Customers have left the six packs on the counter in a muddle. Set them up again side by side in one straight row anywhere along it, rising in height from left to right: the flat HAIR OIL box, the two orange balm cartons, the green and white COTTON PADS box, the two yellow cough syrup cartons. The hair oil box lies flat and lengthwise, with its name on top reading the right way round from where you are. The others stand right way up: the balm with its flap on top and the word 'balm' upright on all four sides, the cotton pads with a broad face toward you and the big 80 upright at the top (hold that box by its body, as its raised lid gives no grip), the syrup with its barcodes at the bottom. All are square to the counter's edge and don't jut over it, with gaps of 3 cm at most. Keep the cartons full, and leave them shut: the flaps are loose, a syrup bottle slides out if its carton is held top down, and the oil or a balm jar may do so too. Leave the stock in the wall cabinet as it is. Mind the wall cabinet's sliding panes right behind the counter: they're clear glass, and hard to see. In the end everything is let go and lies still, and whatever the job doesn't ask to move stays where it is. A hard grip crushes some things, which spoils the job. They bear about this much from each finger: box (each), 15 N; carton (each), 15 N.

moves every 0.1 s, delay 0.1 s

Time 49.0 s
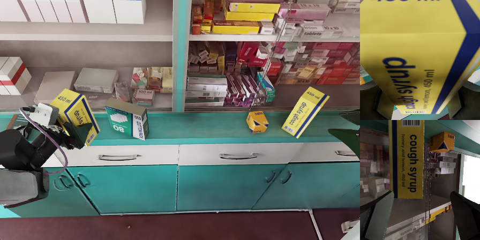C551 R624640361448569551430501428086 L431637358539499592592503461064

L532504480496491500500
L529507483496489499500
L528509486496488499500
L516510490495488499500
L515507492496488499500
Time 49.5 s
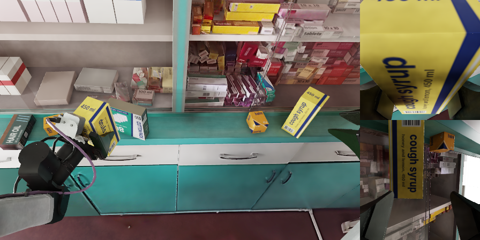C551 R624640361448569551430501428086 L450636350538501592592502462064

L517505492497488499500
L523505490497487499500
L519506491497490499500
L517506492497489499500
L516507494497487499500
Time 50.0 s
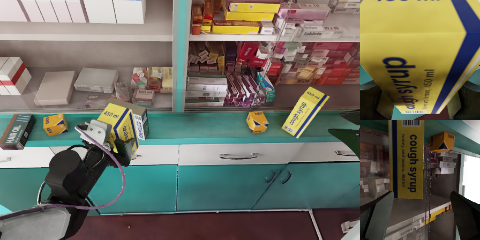C551 R624640361448569551430501428086 L464637345533503594594500467064

L522507493497486500500
L518505494498489500500
L517506499497488500500
L516508504497486501500
L524509507496486501500
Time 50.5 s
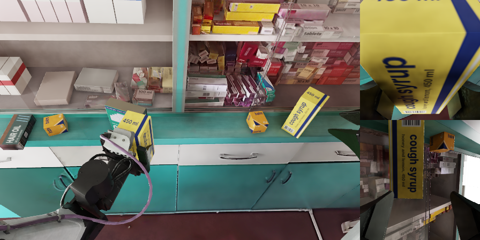C551 R624640361448569551430501428086 L477640341527506596596500473064

L521506507497490501500
L521503513499489500500
L521502519499488501500
L527504523499487501500
L522502516499490501500
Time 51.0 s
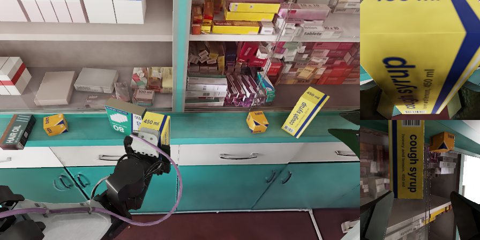C551 R624640361448569551430501428086 L490641344522508597597500478064

L521503518499491501500
L519506523499490502500
L525509529498489502500
L519510522498491503500
L521510520498492503500
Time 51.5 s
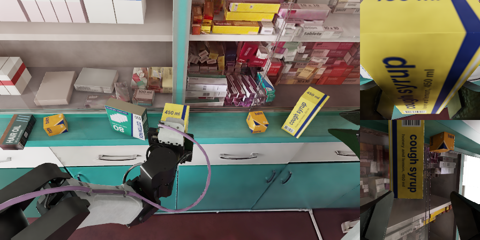C551 R624640361448569551430501428086 L503639352517506598599499483064

L521510523498492503500
L526511530498491503500
L519512523498492503500
L520514522497493504500
L520516523497492504500
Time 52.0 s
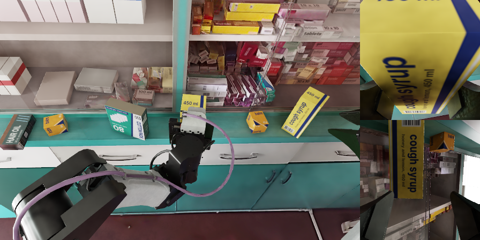C551 R624640361448569551430501428086 L514639361511504599599498489064

L526516530497492504500
L519516522497493504500
L519518521497493505500
L520519522497493505500
L523520526497493505500
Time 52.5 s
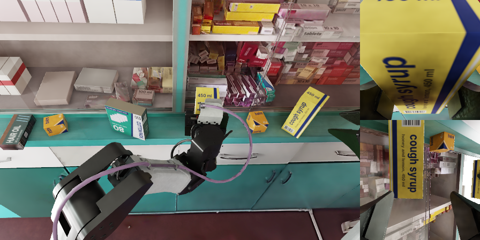C551 R624640361448569551430501428086 L526640372506502600600496494064

L525523527497493505500
L524524526496493506500
L518523520496494506500
L514525516496494507500
L511526514496494507500
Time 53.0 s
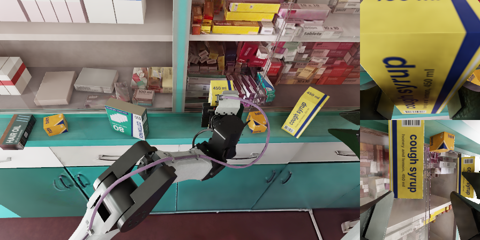C551 R624640361448569551430501428086 L536643381502501600600495498064

L511525515496494506500
L507528510496495507500
L503529505496496507500
L501528502496496507500
L500526501496497506500
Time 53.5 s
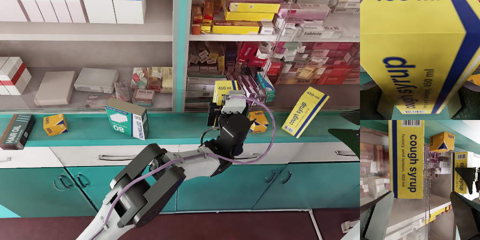C551 R624640361448569551430501428086 L539649385500501600600496500064

L500523501497497506500
L499520500497497505500
L499520500497497505500
L499519499498497505500
L499517499498497504500
